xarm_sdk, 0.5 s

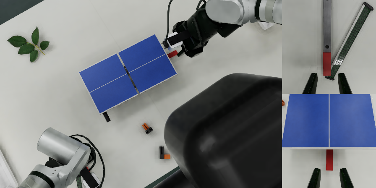R 357 -202 76, 5 52 -85, 99 -10 0, 30. L 232 262 44, -13 11 -99, -5 99 11, 35. Camera 156 80 1167, 13 -9 -99, -56 -83 0
right.set_servo_cartesian([357.3, -201.5, 75.7, -179.7, -31.3, 84.1])
right.set_gripper_position(298)
left.set_servo_cartesian([232.3, 262.5, 43.6, 173.4, -7.4, -176.4])
left.set_gripper_position(342)

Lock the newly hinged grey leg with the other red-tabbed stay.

right.set_servo_cartesian([357.3, -201.3, 75.8, -179.7, -31.4, 84.1])
right.set_gripper_position(300)
left.set_servo_cartesian([228.9, 263.4, 22.0, 173.4, -7.6, -176.5])
left.set_gripper_position(333)
